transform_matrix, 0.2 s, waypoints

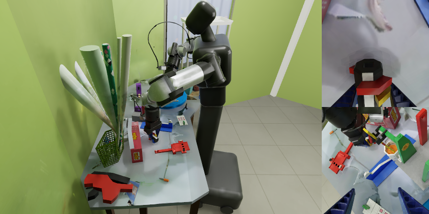R 253 -16 240, 16 73 -66, 72 -54 -43, 60. L 281 246 27, -1 0 -100, -58 -82 0, 42. Camera 58 1124 886, 17 -81 -57, -98 -20 0
right matrix: 0.671 0.724 0.156 0.253 0.413 -0.541 0.733 -0.016 0.615 -0.428 -0.662 0.240; gripper: 0.060
left matrix: 0.816 -0.578 -0.006 0.281 -0.578 -0.816 0.002 0.246 -0.006 0.002 -1.000 0.027; gripper: 0.042

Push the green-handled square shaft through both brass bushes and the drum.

right matrix: 0.672 0.723 0.157 0.253 0.412 -0.542 0.732 -0.017 0.615 -0.428 -0.662 0.240
left matrix: 0.822 -0.570 0.003 0.281 -0.570 -0.822 0.003 0.246 0.001 -0.004 -1.000 0.077; gripper: 0.000
